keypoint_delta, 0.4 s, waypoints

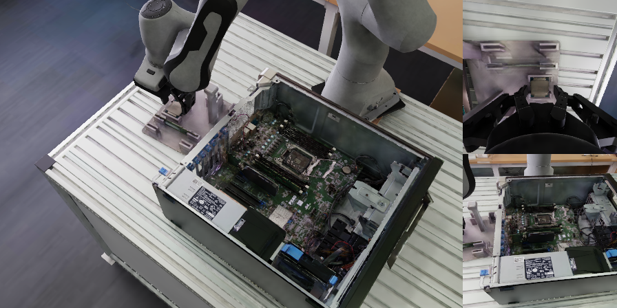R -153 914 723, 1 100 1, -85 0 52, 59. Camera 950, 0 85 52, 100 0 0

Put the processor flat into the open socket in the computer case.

R500500501466499518533499476
